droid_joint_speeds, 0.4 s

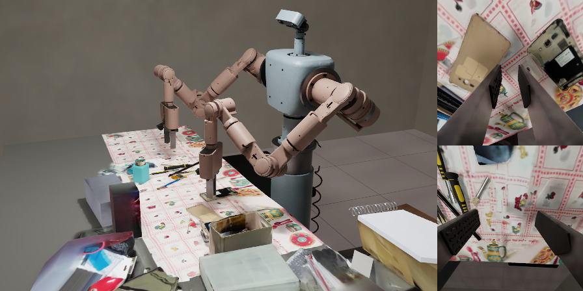R joints -52 66 88 -103 32 138 8, 430 -401 87, 1 2 -100, 6 -100 -2, 82. L joints -127 -107 145 -91 -25 124 -31, 404 117 58, 0 1 -100, -61 -79 -1, 23. Camera 937 1681 852, -32 -88 -34, -94 34 0

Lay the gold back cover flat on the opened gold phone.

[0.00, 0.00, 0.00, 0.00, 0.00, 0.00, 0.00, 0.01, 0.00, 0.00, 0.00, 0.00, 0.00, 0.00, 0.00, 0.83]
